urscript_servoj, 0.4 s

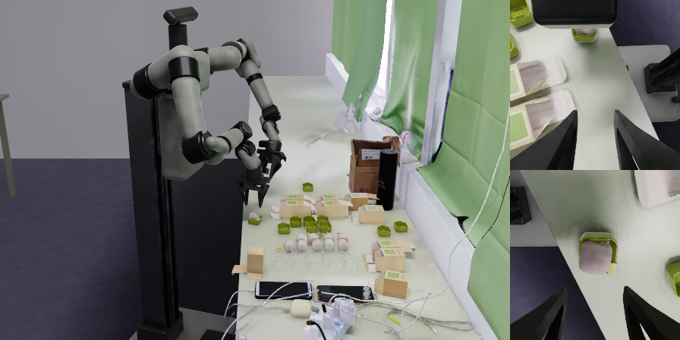R joints -28 24 -84 -120 -19 89 -42, 281 11 78, -1 1 -100, 100 -2 -1, 47. L joints -11 93 -53 -128 8 -8 -36, 275 174 118, -4 -64 -77, -100 5 1, 30. Torso joints 697. Base. Camera 847 -1666 844, -30 89 -34, 95 32 0
servoj([-0.4827, 0.4256, -1.4715, -2.0866, -0.3345, 1.5530, -0.7260]) # right
rq_move(121) # right
servoj([-0.1946, 1.6214, -0.9239, -2.2293, 0.1463, -0.1369, -0.6258]) # left
rq_move(169) # left
set_torso([0.697])
set_base([0.000, 0.000, 0.0000])

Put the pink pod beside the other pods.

servoj([-0.5470, 0.3794, -1.4387, -2.0478, 0.1814, 1.5524, -0.2930]) # right
servoj([-0.2053, 1.6281, -0.9223, -2.2433, 0.1481, -0.1369, -0.6258]) # left
rq_move(168) # left
set_torso([0.689])
set_base([0.000, 0.000, 0.0003])
